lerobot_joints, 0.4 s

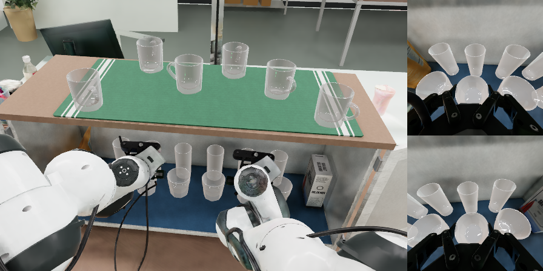R joints -85 -63 122 -110 45 169 30, 608 -122 107, 70 -8 -71, -11 -99 0, 79. L joints 98 -48 -130 -126 -5 190 -48, 624 227 107, 70 3 -71, 3 -100 -1, 80. Camera -177 1 903, 79 3 -61, 6 -100 2
{"right_j1.pos": -84.6, "right_j2.pos": -63.4, "right_j3.pos": 121.6, "right_j4.pos": -110.0, "right_j5.pos": 45.4, "right_j6.pos": 169.2, "right_j7.pos": 30.5, "right_grip.pos": 90, "left_j1.pos": 98.1, "left_j2.pos": -47.9, "left_j3.pos": -129.9, "left_j4.pos": -126.1, "left_j5.pos": -5.4, "left_j6.pos": 190.0, "left_j7.pos": -47.8, "left_grip.pos": 91}

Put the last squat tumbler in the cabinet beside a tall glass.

{"right_j1.pos": -86.2, "right_j2.pos": -65.9, "right_j3.pos": 122.3, "right_j4.pos": -107.3, "right_j5.pos": 46.3, "right_j6.pos": 169.6, "right_j7.pos": 30.7, "right_grip.pos": 44, "left_j1.pos": 99.2, "left_j2.pos": -50.6, "left_j3.pos": -130.4, "left_j4.pos": -124.2, "left_j5.pos": -5.8, "left_j6.pos": 191.7, "left_j7.pos": -49.9, "left_grip.pos": 46}
